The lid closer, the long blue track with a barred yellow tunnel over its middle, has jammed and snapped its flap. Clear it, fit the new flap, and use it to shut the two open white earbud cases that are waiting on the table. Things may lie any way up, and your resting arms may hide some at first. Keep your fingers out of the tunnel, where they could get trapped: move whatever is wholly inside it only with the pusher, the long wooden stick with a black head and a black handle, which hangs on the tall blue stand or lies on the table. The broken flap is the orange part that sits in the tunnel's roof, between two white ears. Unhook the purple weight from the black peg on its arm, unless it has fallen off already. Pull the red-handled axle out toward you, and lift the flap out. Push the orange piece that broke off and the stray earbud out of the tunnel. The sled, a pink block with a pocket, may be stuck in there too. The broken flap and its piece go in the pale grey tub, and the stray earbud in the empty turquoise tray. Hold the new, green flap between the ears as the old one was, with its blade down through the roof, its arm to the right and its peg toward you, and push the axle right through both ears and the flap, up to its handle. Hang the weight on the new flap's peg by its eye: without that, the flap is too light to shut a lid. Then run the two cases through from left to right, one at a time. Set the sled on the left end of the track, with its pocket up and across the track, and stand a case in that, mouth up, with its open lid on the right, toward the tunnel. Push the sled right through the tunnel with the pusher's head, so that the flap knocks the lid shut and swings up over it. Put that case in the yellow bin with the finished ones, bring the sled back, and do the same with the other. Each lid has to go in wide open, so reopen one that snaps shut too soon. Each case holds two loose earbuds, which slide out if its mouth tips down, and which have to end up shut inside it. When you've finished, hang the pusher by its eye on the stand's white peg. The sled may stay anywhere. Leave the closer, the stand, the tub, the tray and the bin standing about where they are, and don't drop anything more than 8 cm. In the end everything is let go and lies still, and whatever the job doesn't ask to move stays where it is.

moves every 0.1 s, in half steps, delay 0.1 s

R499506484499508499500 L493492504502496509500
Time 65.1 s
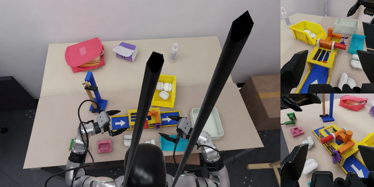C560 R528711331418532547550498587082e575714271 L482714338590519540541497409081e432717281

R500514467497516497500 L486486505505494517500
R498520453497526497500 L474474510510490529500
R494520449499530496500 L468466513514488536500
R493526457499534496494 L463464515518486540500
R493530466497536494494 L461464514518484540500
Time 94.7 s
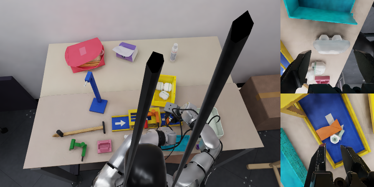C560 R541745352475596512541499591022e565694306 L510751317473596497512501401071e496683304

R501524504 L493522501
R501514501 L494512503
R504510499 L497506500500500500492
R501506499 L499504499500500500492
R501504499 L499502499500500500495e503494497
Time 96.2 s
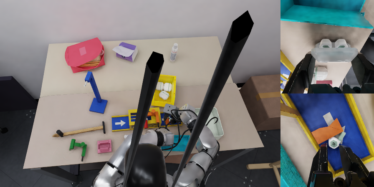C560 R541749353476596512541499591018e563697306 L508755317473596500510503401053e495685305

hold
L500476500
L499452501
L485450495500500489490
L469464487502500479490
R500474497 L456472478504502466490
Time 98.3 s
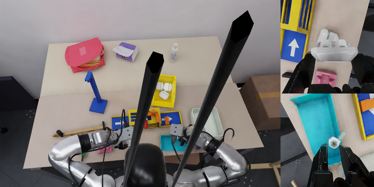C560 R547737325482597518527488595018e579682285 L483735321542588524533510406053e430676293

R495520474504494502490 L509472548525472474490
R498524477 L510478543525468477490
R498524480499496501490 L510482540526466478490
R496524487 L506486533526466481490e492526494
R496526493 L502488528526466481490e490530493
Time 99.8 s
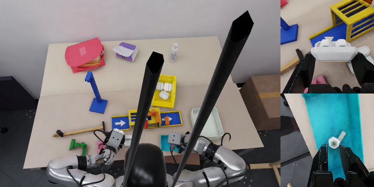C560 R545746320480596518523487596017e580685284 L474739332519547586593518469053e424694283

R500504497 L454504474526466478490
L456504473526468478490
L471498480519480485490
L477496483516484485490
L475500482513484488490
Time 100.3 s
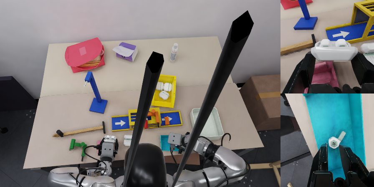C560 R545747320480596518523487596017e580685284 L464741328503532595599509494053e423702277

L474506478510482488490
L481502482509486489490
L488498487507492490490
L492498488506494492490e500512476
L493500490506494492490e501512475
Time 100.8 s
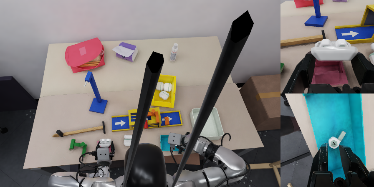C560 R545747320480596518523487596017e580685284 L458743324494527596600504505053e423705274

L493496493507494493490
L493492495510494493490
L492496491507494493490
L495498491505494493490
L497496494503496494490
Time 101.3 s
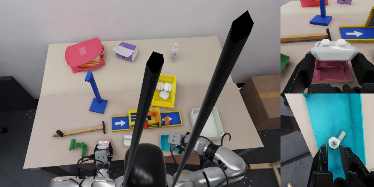C560 R545747320480596518523487596017e580685284 L456744323490524597599500510053e424706271

L502496496
L503496497
L504498496
L504498496
L504496496
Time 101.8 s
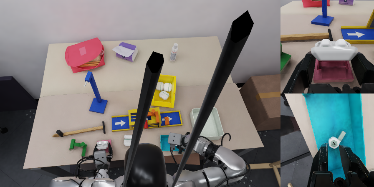C560 R545747320480596518523487596017e580685284 L455744322489523597599499512053e424707270

L503496500
hold
hold
hold
R500500500500500500517 L500502500
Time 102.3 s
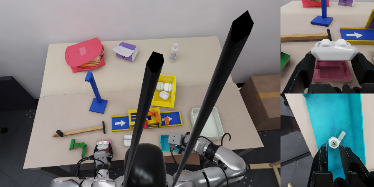C560 R545747320480596518523487596017e580685284 L456743322489523597599498512053e424707270

R500500500501500499517 L501502501
R500500500500500500513 L501508501
L501512501
R504476496 L500514503
R507454493 L499514501e505514485
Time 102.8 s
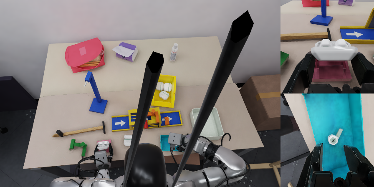C560 R546747320481596518524487596033e580685283 L456744322489523597599498512053e424708270

R508446512506508503500 L499516501e505514482
R499456528507516507500 L497514503
R499472552508528509500 L500510506
R506478571508538509500 L499512501
R503484577507542510505 L500512500
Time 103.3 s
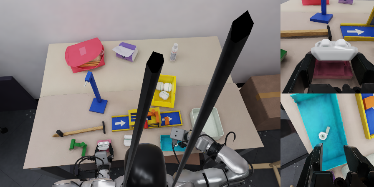C560 R547739325480595524533483593033e579682283 L456747323489523597599498512053e425710268

R504484575507544510505 L499512501
R500488571504544510506 L500510500
R499490569501544510500 L499510499
R490496563495544510505 L499510499
R489500556491544508500 L499510499
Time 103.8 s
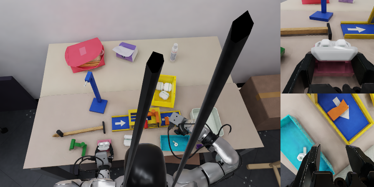C560 R545738340482593532560485579041e576689292 L456749323489523597599498512053e426712268

R493500537494530505500 L500506500
R491500525493524504500 L500504500e503506489
R482500522493520504500 L500504500e502506487
R474500522490518507500 L500504500
R482498519493516504500
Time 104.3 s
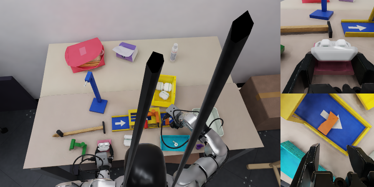C560 R542740347485595529575492566043e570694301 L456750323489523597599498512053e426712266

R485498514494512503500
R483498511496510504500
R484496509496508504500
R481494509496508504500
R481494509496506504500e487486515
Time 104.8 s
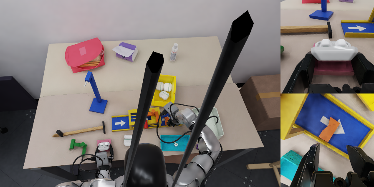C560 R539742349487596524581496559043e565696305 L456750323489523597599498512053e426713266

R484494506e493482510
R493494504
R496496501
R496490504
R495490507
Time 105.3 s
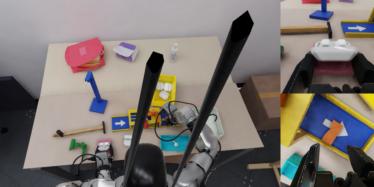C560 R538743349487597521582498557043e564695306 L456750323489522597599498512053e426713266

R495488507
R497492506
R497496503
hold
hold
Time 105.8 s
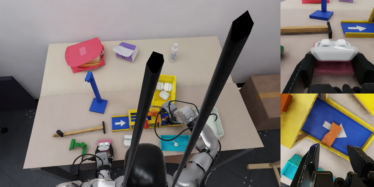C560 R537742350486596523582498557043e563695307 L456750323489522597599498512053e426713266

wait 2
R493518504 L500502500501500501520
R486536508 L500500500501500501520
R487542509 L497500500501500501515
R497540508 L493500501
R503526506 L494472500
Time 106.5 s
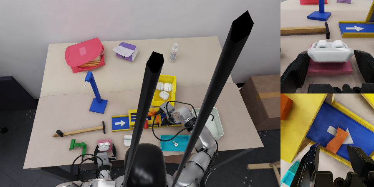C560 R535746351484596522582500557043e562697307 L457750323491521597599498510071e426712266

R503516503 L496446498
R503508500500500500491 L503418497
R503506500500500500491 L509410498
R501504499500500500494 L508428500503502497500
R503504500500500497472 L498438483504504502500
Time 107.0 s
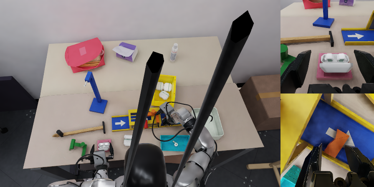C560 R535749351484596522582500557035e561698308 L455739321488524596599501512071e422703266

R503504500500500497473 L487440463504504507500e488434478
R501502501499500499484 L483436455504506510500e491422478
R501502499500500500487 L480438461507510510496
R501502499500500500487 L470442462509514516500
R500500500500500500487 L468452459505514517500
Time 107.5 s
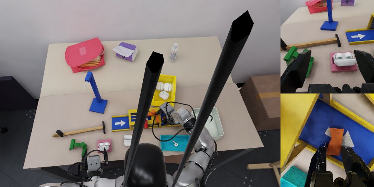C560 R535749352484596522582500557021e561698308 L449730312488525596599512509070e420689264

R503476497 L470478473504512516481
R504452499 L471500489502510514481
R526438498500502506490 L468516497501508516490
R543440499502504511490 L466520499499508517500
R540462496501504510490 L477514499500506511500
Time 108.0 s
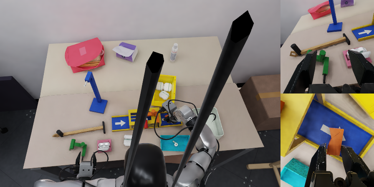C560 R539742351485596523583500555021e563694307 L441727308491522597596526503051e421680265

R537466499504504510490 L483516505500504508489
R547464500505506512490 L487518509498504507489
R569456501508510512490 L484524512498504507493
R548468502505504509490 L487518509500504506500
R550472501505506509490 L487518512500504506500
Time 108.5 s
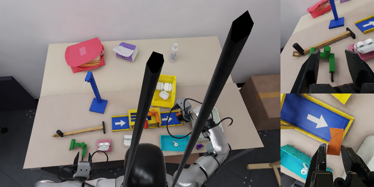C560 R551734350479594526586505550021e570688300 L437732309493523597594533499040e421681265

R558472498507508510490 L488518517500504506500
R579464500509514510490 L487522518500504506500
R554476499507508507490 L490516512
R554482499508510506490 L490514512501502504500
R567484496510512507490 L491514514503502506500
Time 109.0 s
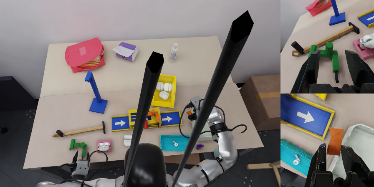C560 R563729349475592531589509545021e575684295 L434737311494524597593537497040e421685264

R584480493512516508490 L491518517503504506500
R559484500510510505490 L492512512501504504500
R550510495513512499490 L492510512
R553536489517516495490 L494510514501502504500
R547538489520518495490 L494510514
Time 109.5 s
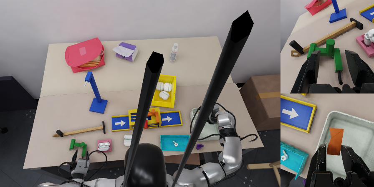C560 R578730346478590538593507536021e577684290 L432740313494524597592540495040e420687264

R514530506521510497490 L495510513
R497530511517506498490 L495508513503502503500
R494532508513504496490 L495506513
R494522508510502499490 L495504510
R494518508506502500490 L497502508501502501500
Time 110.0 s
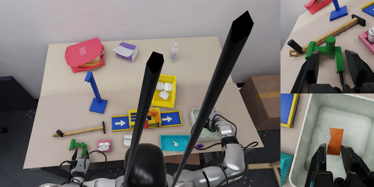C560 R581740344485587547595500531021e579686285 L431743315494524597591542495040e420690264

R497518508 L500500508
R500520506 L500498508
R506518503 L500498508
R507516505 L500498508
R506514503 L500498508
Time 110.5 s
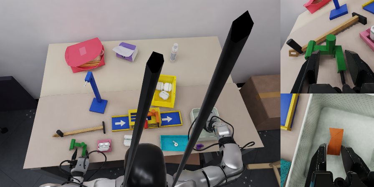C560 R579744346484586548595501531021e579689286 L431744315494525597590543494040e420691264

R506514503 L500498508503502500500
R507510502 L500498508
R507508502 L501496507
R508502500 L501496507
R507500499 L500496506
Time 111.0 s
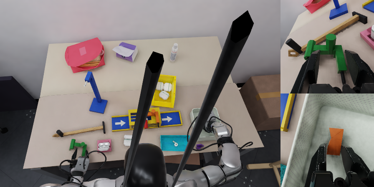C560 R579747347484586548595501530021e579691287 L430745315495525597590543494040e420691264

R507498499 L500496506
R507498499 L501496504
R506498500 L501496504
R504500499
hold
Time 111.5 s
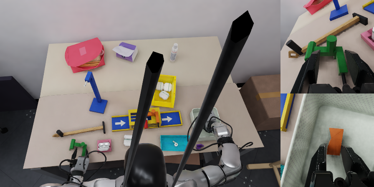C560 R580747347484586548595501530021e579691287 L430744316495524597590543494040e420691264

hold
hold
hold
R500498500501500499523 L501502518500500503500
R500498500501500499523 L501506537
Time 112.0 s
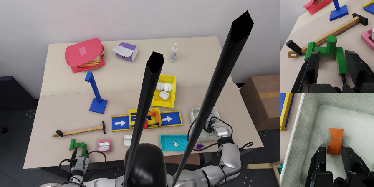C560 R580747346485586549596500530024e579691286 L430744317495523597590543494040e420692264

R499500501500500500517 L500508541
R496500501 L497512535
R500476489 L495508521
R507452475 L495506513
R501428480505500509500 L496502504500498503487
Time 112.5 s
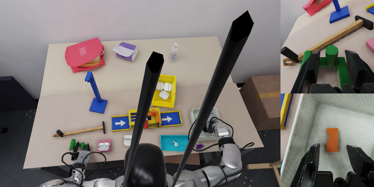C560 R582745345487586549596498530043e579689285 L431745324495523597590543494040e420693265

R486420497512498519500 L497500503501500501487
R483444505509498519500 L499500501501500501493
R463454507511490515500 L499500501500500500480
R440460503511484512500 L500500500500500500480
R425452501514480512500 L500500500500500500490
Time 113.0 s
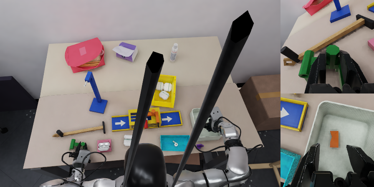C560 R579732343478582552594504533043e580682281 L430746324495523597590544494018e420694265

R443468503509486510500 L500500500500500500491
R439474505509484510500 L500500500500500500491
R432476506511482509500 L500500500500500500491
R415470505514478509500
R439476505511484506500
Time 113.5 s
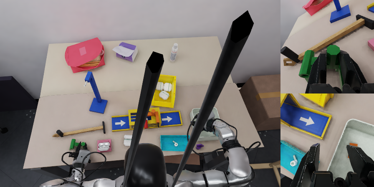C560 R565727343465577554589508546043e580679279 L430746324495523597590544494018e420693265

R437480506511484506500 L501484501
R430480507512482508500 L504468502
R413478509515478511500 L506456503500502500490
R435484506511484509500 L504468502
R446488506511488506495 L526468511500508494490
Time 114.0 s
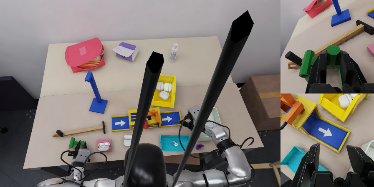C560 R551723344455571554581508558043e580679280 L431741324496524597589545493018e420689266

R447488508511488506495 L549462520500516492490
R454490507511490506500 L543468520500516494490
R460490507510492505500 L552472512502518493490
R463490507510492505500 L563472510503522492490
R457492507510490505500 L579462512505528490490
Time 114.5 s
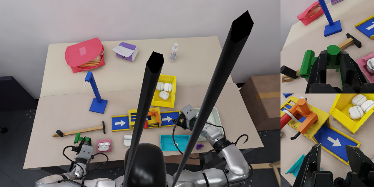C560 R542722345448565555577507563039e580682282 L439735327506524597590540484018e421684267

R470492506508492503500 L556474508505520493490
R470492506508494503500 L558478498505522493490
R467492509510494505500 L568476494505526493490
R459492508511490503500 L587470491507530490490
R460492510511490503500 L588472487509530492490
